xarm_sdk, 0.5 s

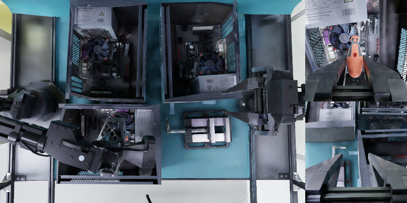R -1 -186 357, 0 71 -70, 100 0 -1, 42. L -115 108 244, -1 -8 -100, -99 11 0, 22. Camera -19 14 830, 5 -2 -100, -1 -100 2
right.set_servo_cartesian([-0.9, -185.7, 357.3, -179.6, -45.5, 89.7])
right.set_gripper_position(505)
left.set_servo_cartesian([-114.8, 107.6, 243.6, 179.9, -4.5, -96.4])
left.set_gripper_position(263)

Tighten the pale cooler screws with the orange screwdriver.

right.set_servo_cartesian([-0.7, -185.8, 357.3, -179.6, -45.4, 89.8])
right.set_gripper_position(509)
left.set_servo_cartesian([-114.7, 105.9, 240.2, 180.8, -4.8, -106.8])
left.set_gripper_position(0)
